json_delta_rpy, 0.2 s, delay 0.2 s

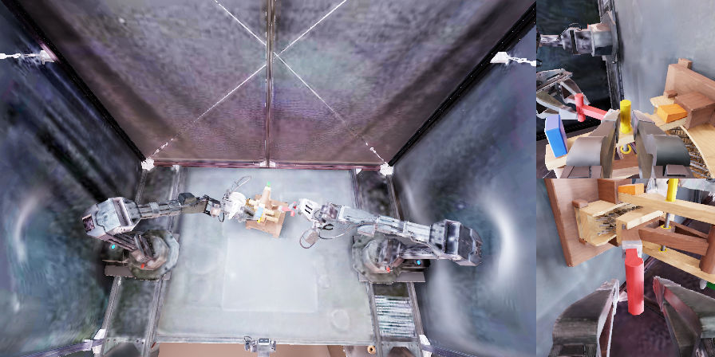R 151 -107 196, 29 66 -70, 18 68 71, 29. L 124 37 155, -7 -93 -37, 10 36 -93, 10. Camera -165 3 1142, 42 -1 -91, 1 -100 1

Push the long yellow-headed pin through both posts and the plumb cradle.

{"right": {"grip": 0.47}, "left": {"position": {"x": -0.9, "y": -0.2, "z": 0.2}, "rotation": {"roll": -0.2, "pitch": 0.0, "yaw": -0.3}, "grip": 0.37}}
